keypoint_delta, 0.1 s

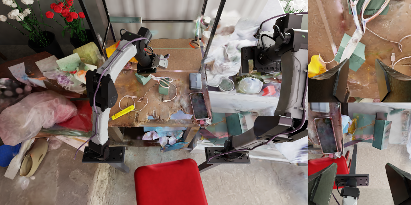R 399 555 442, 1 89 46, 100 -1 0, 87. L -49 701 570, 40 91 7, -18 15 -97, 46. Camera 855, -2 88 48, 100 2 0

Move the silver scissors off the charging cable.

L517509503494498484505505473
